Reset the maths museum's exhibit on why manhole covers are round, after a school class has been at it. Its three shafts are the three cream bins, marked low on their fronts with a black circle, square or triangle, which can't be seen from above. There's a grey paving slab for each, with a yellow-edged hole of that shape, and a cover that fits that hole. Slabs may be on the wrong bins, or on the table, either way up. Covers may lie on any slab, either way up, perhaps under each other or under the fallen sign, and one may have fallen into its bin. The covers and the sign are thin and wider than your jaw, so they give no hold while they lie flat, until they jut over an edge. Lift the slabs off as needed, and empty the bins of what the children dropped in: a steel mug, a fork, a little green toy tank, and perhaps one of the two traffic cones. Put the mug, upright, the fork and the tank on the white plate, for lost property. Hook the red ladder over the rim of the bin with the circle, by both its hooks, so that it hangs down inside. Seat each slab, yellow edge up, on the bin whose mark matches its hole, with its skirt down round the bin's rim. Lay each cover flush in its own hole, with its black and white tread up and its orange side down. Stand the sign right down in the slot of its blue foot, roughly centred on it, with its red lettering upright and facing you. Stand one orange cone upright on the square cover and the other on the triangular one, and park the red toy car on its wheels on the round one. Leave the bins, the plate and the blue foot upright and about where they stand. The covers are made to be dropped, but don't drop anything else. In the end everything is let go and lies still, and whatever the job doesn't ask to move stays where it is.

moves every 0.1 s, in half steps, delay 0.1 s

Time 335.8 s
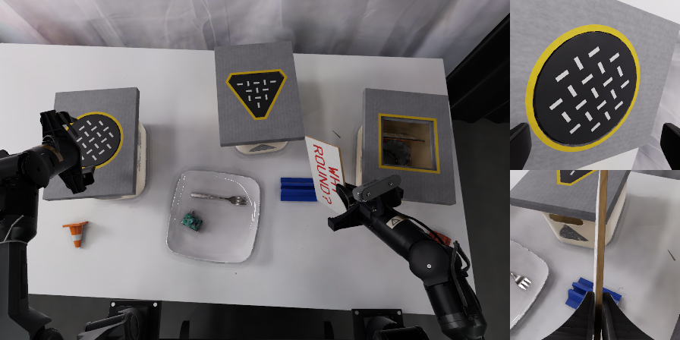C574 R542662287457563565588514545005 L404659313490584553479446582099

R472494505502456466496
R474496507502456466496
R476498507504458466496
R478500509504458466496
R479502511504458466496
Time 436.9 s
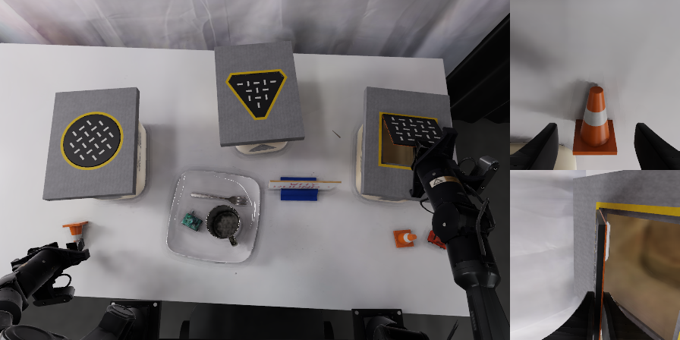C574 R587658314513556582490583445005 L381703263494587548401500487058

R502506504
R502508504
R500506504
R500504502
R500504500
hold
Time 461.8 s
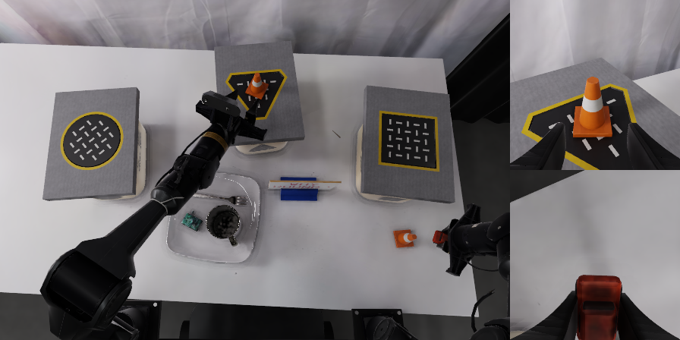C574 R611694266505600503456505410029 L495660339543535584589499455047

R428450497502482500490 L501518404471516515506
R432460497500482500490 L502522414473514515500
R426472500498478500490 L502522416475514517500
R420478504498474502490 L500522416475514517500
R414482504496472502490 L500522414475514519500
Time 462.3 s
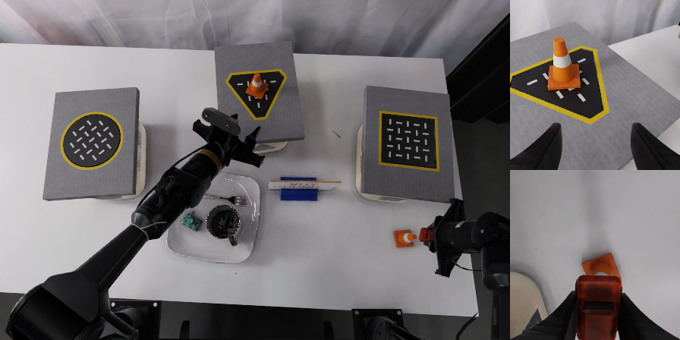C574 R597686267505600505470506405029 L495661322546552572584499446052

R412488504496470502490 L500522412473514519500
R410492504496470500490 L498524408473514521500
R416496504496470500490 L496524410473512521500
R418498504496470500490 L496524408473512521500
R416502502496470500490 L494522408475512523500
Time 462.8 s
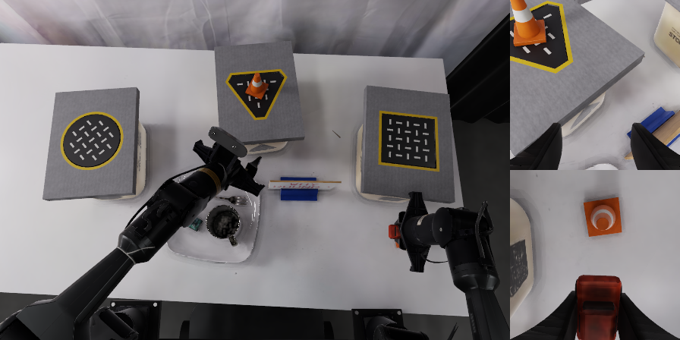C574 R578686270504600505493505400029 L495662305545568558579499439052

R420502502496470500490 L494520410477512521500
R420508502496470500490 L494518414477512521500
R418514504496470500490 L492518416479512521500
R418514508498470500490 L492516420479510521500
R418520512500470500490 L493510434483508517500
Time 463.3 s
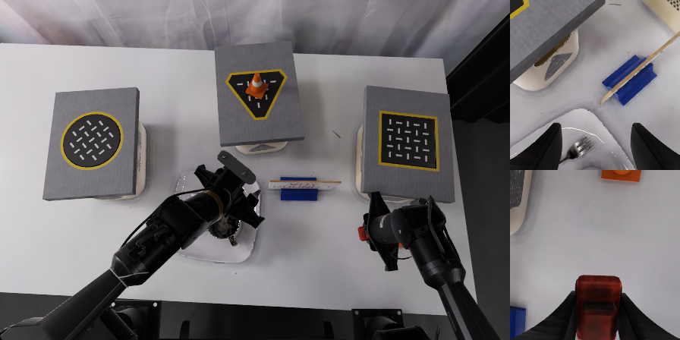C574 R561689269503600501516501401029 L495665288539582542573500432052

R419522516502472500490 L493506446487506515500
R417524518502472500490 L496502454491506512500
R441514515504480500490 L496502468494504508500
R443522515504480502490 L497500484
R439530517502480502490 L496500494
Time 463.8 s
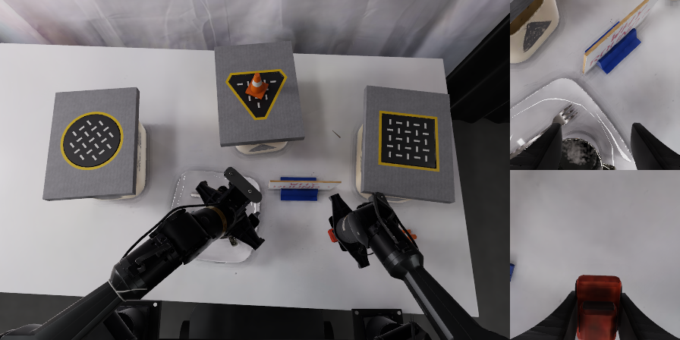C574 R546694269504600501533500406029 L494666280535587535571500429052

R431540517502476502490
R439544519502480502490
R453542518502484502490
R463538516502488502490
R471530515502490504490
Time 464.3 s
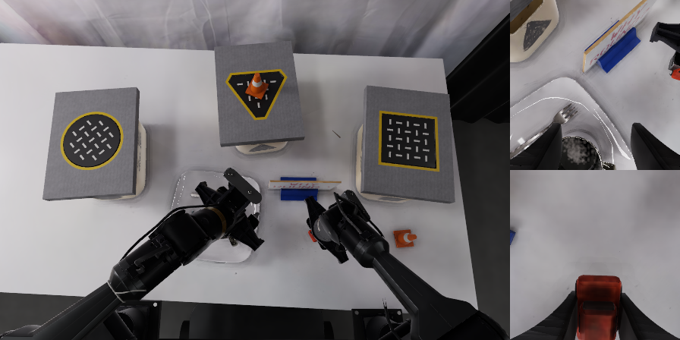C574 R536705271504600500545498411029 L494665280535587535571500429052

R477520513502492504490
R484516511502496502490
R488514509
R492514508
R494514506
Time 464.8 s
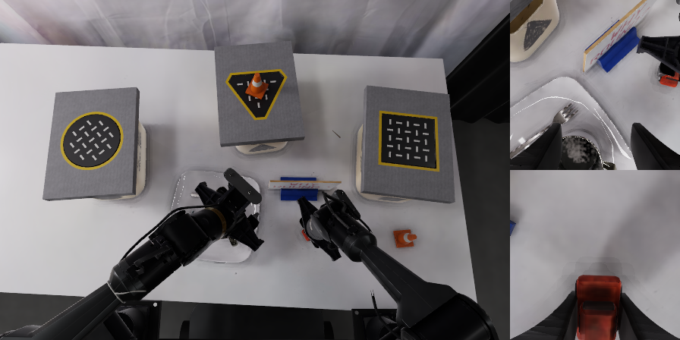C574 R534709272503600501547499412029 L494665280535587535571500429052

R496516504
R498516502
R498512500
R498506500
hold
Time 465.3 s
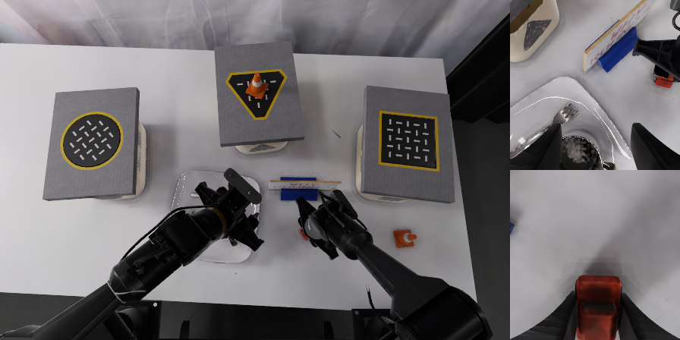C574 R533712272503600501547500412030 L494665280535587535571500429052

hold
hold
R500500500500498500520
R500500500500498500520
R500500500500498500517
hold
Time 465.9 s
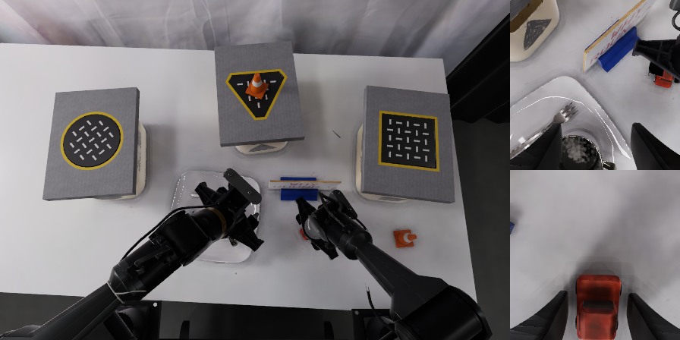C574 R533712272503600501547500412048 L494666280534587535571500429052

hold
hold
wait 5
R500478500
R500458500
R504434500
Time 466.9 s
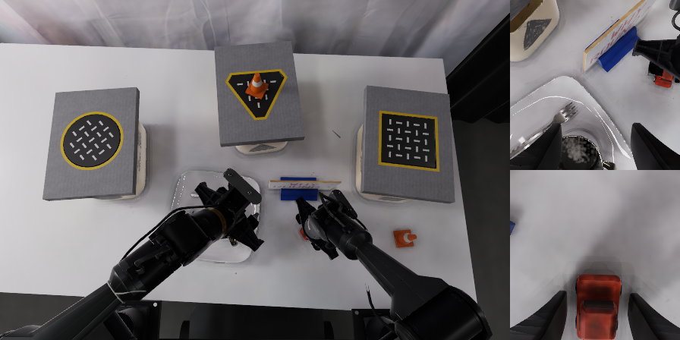C574 R533711272503600501548500412048 L494666280534587535571500429052

R508420502
R536432496506500494500
R566448495509500488500
R576464494509500486500
R588478492509498482505
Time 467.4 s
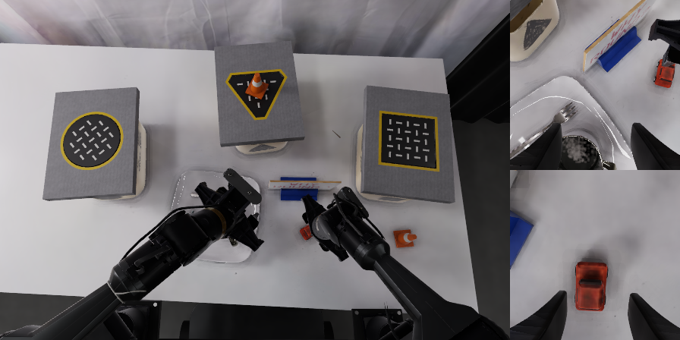C574 R539699271505600506549502413048 L494666280534587535571500429052

R594486490509498480505
R598490489511496477500
R600490491513496477500 L514510497500502500500
R598490493515496477500 L526522495498506500500
R596490495515496479500 L534530494498506500500
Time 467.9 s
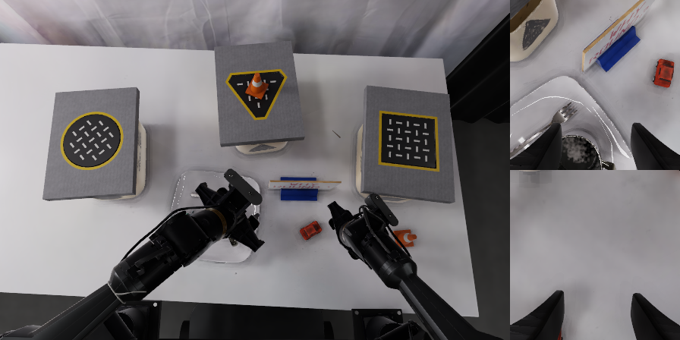C574 R557698268519598511551500414053 L495666279535587534570500429052

R596490497517496479500 L546546494498508502500
R596490495517496477500 L558556493498510502500
R594490496517496477500 L564562491500512500500
R590488496515496477500 L566564491500512500500
R586488496515498479500 L568564491500512500500
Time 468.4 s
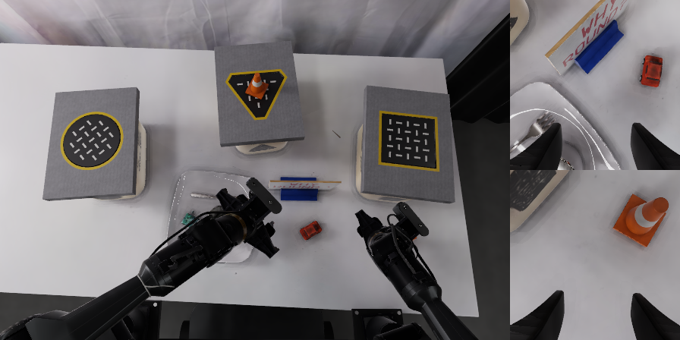C574 R575698265532593520553501415053 L505676276536588530565500424052

R584488496515498479500 L568564491500510500500
R572488497513496481500 L570564489502510498500
R560488497511496483500 L574560490504512496500
R552488498509496486500 L576556490504512494500
R536490500508498490500 L574552492504512494500
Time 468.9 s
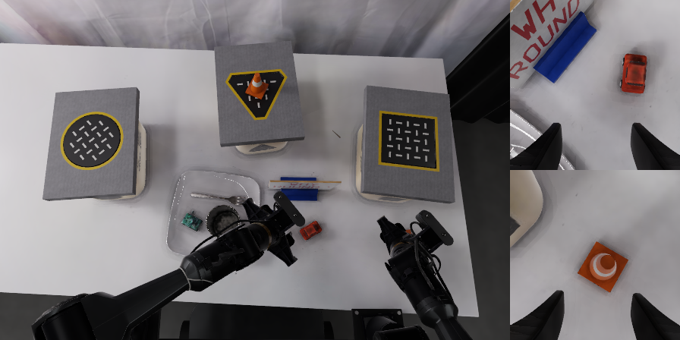C574 R588697263541587527554501416053 L516690272536589526558500419052

R520490503506498494500 L566544493504510494500
R510492506504498496500 L558536495504508494500
R508492506 L550530498504506494500
R508492504 L540520500504504494500
R508492504 L534516502504504494500
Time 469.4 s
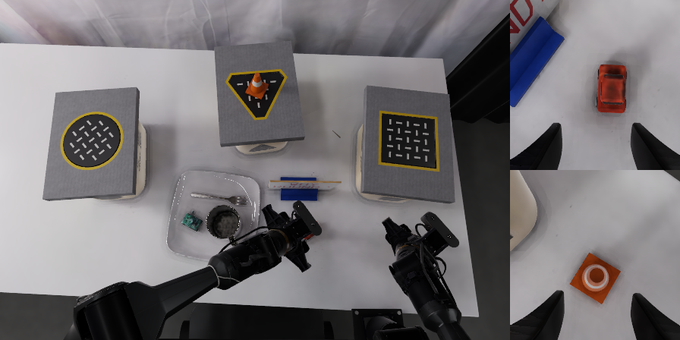C574 R590697263542586528555501416053 L525699269539589525553500415052

R506494504 L530514503502504494500
R504496502 L530512503502504494500
L528510501502504494500
L528510501502504496500
L528510501502504496500
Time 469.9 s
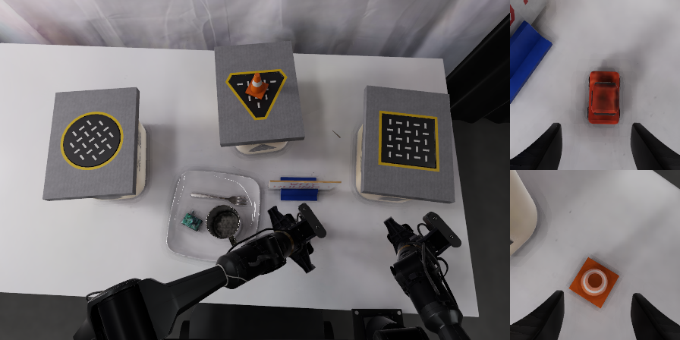C574 R591696264543585529555501416053 L528702269540588525552500414052

L526510501502502496500
L522506503502502494500
L518502503502502494500
L516498505
L512500505
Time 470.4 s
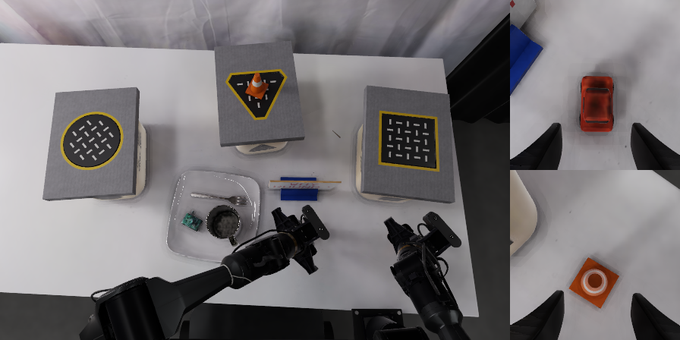C574 R591696264543585529555501416053 L530703268541588524551500414052

L512500505
L512500505
L510500504
L506498504
L504498502
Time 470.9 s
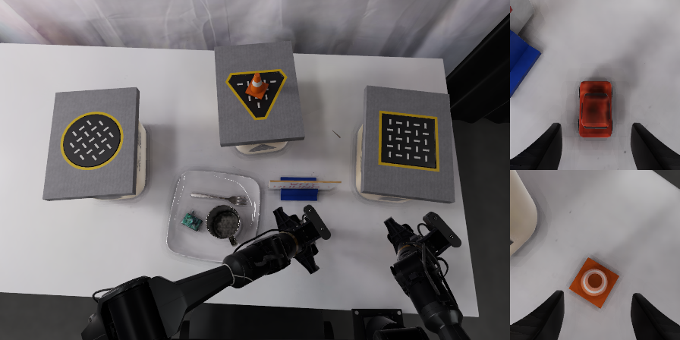C574 R591696264543585529555501416053 L531703269542587524550500414052

hold
hold
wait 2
L506516506
L512530509
L512528509
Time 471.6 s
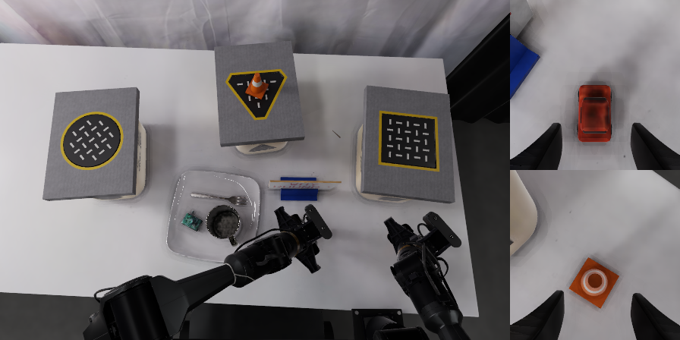C574 R591696264543585529555501416053 L533705269542587524550500413052

L512526509
L512520509
L511518512
L506512508
L504510508
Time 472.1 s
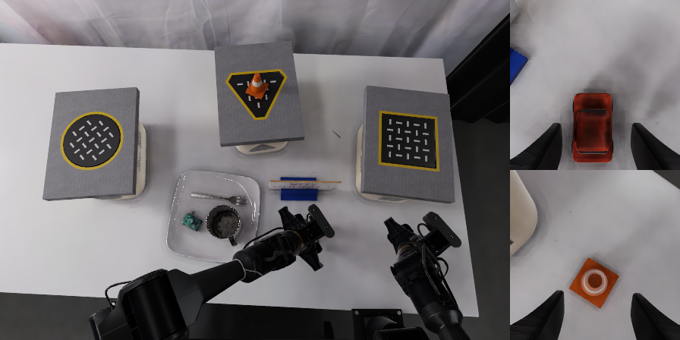C574 R591696264543585529555501416053 L535710270542587524550500413052

L506510508
L506512510
L508514510
L506512508
L502506506
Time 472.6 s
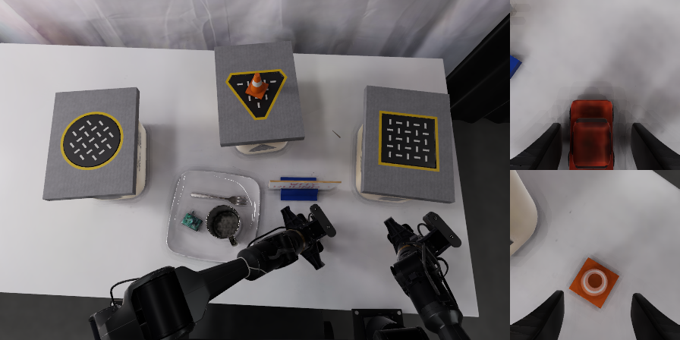C574 R591696264543585529555501416053 L537713271542587524550499413052

L500502506
L500498506
L500498506
L498498504
L498500504
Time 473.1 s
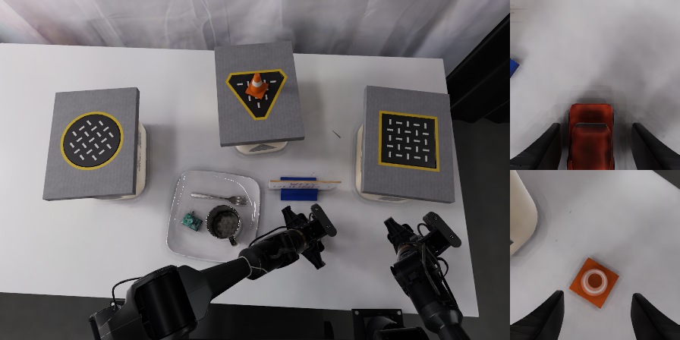C574 R591696264543585529555501416053 L537713271543587524550499413052

hold
L498500502502498502460
L498500502502498502460
L498500500500498500462
L498502500500500500472
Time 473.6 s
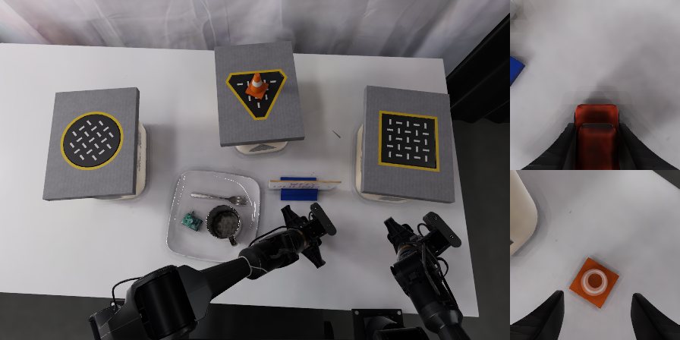C574 R591696264543585529555501416053 L537713272542587525551500414029

L498502498500500500472
L500500498500500500472
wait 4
L498482498
L498464498
L492442500498498502490
L486424505
L457414520494488504490
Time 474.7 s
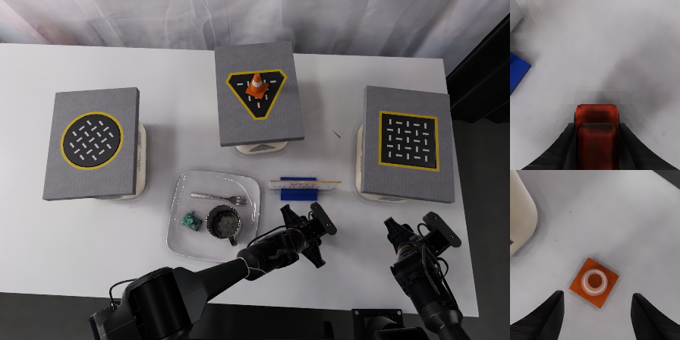C574 R591696264543585529555501416053 L536707272541588525551500414029

L427414532490478506490
L412430538488472509490
L410448534488472509490
L411462528488472511490
L435476515490480508490
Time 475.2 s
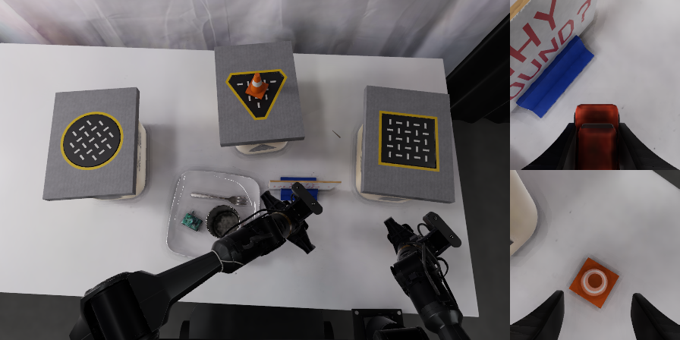C574 R591696264543585529555501416053 L521694280534590527565499424029

L437478515492480506490
L431476517492478506490
L419472524492474506490
L435478519492478506490
L433478517492478506490
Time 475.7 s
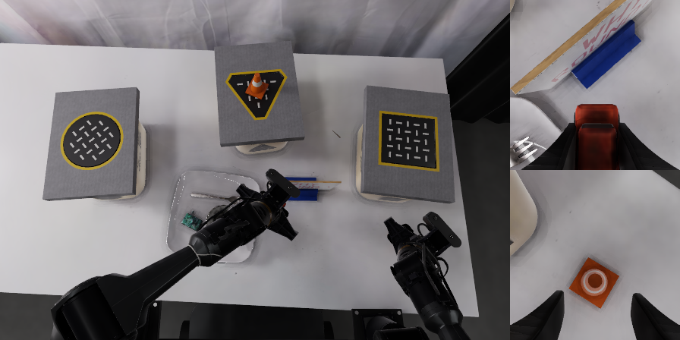C574 R591696264543585529555501416053 L508689285526592528576498435029

L427478520494476506490
L417474522494474506490
L435480517494480506490
L433482517494480506490
L427480520494476506490
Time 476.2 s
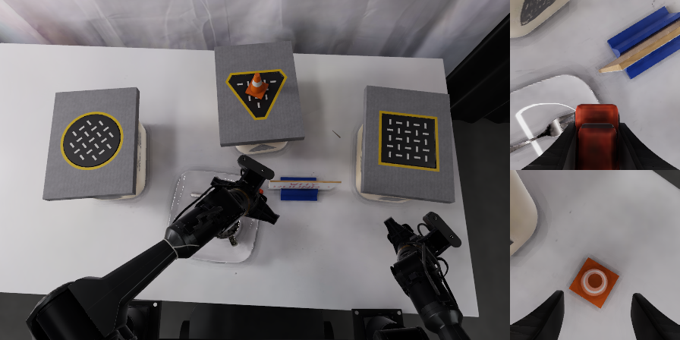C574 R591696264543585529555501416053 L496685290520594528585498447029

L417474524496472504490
L433480517496478504490
L433482517496478504490
L425480518496478506490
L415476522498474506490
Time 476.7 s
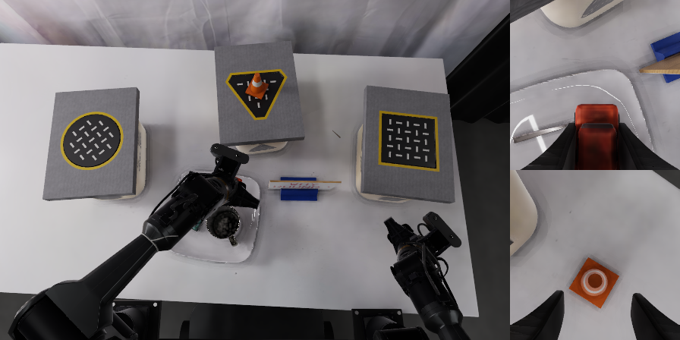C574 R591696264543585529555501416053 L483681296514595530593498462030

L433482515498480506490
L433482515498478504490
L427480518498476504490
L417474522500472504490
L433478515500478504490
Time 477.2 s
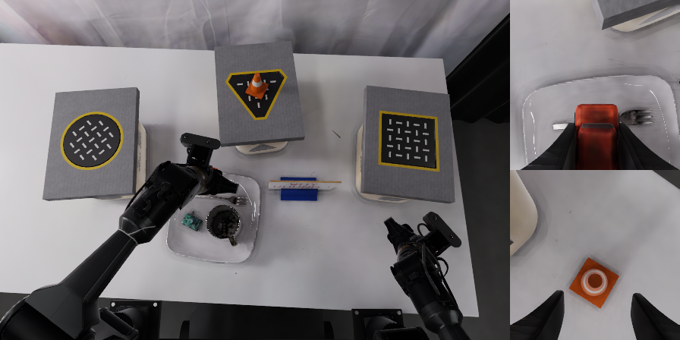C574 R591696264543585529555501416053 L468678301507595531598500479030

L435476517500478504490
L429474519502476504490
L421468524502472504490
L437470519504478502490
L437470519504478502490
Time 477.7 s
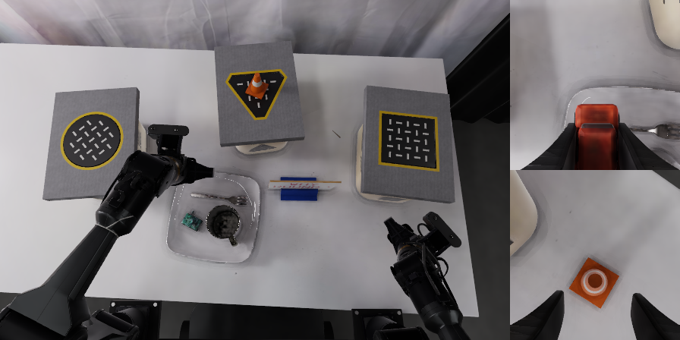C574 R591696264543585529555501416053 L454675306499595532600502497030

L429470521504476502490
L419468526506474504490
L435472519504480504490
L435472517504480504490
L429472519506476502490
